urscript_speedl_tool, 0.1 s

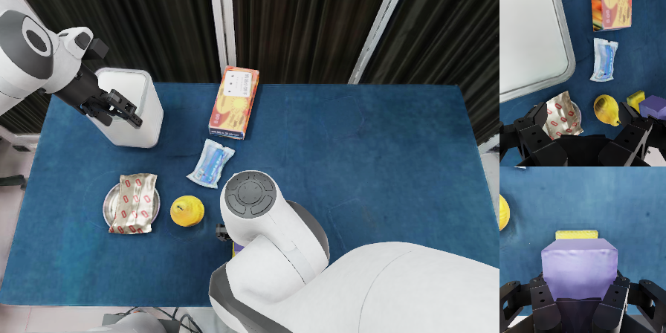R 2 769 133, 0 100 0, 100 0 0, 57. L -268 652 355, 39 91 -12, 87 -41 -28, 85. Camera 865, 0 93 36, 100 0 0

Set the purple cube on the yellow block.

speedl(in_tool([-0.021, -0.008, 0.022, 0.00, 0.00, 0.00]), a=5) # right
rq_move(205) # right
speedl(in_tool([0.000, 0.000, 0.000, 0.00, 0.00, 0.00]), a=5) # left
rq_move(0) # left
